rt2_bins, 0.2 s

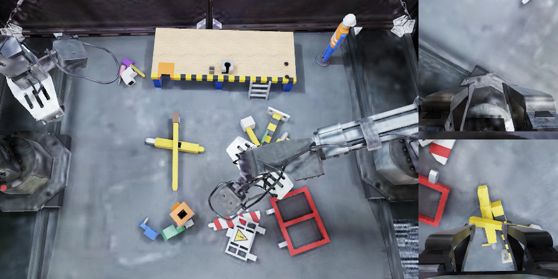R -17 -111 81, 18 -18 -97, 72 69 1, 36. L 85 329 212, -1 0 -100, -84 -54 1, 36. Camera -177 20 787, 31 -1 -95, -3 -100 0

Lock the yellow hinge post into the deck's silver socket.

0 120 132 118 126 128 140 112 128 128 128 128 128 128 112
